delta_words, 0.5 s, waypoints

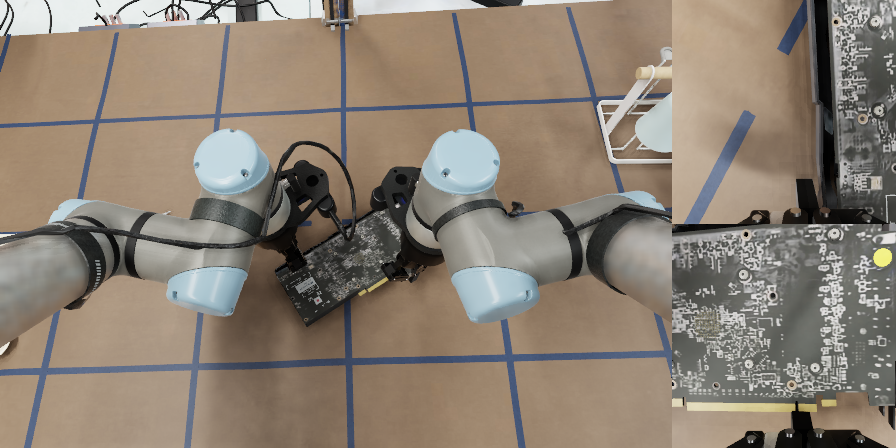R 83 778 266, -10 99 -6, 85 12 51, 1. L -110 778 310, 10 99 6, 51 0 -86, 0. Camera 810, -4 91 42, 100 5 0

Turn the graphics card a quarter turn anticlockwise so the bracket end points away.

R left 2 away 73 ccw 41 close 1 L right 17 up 1 near 73 ccw 42 close 1
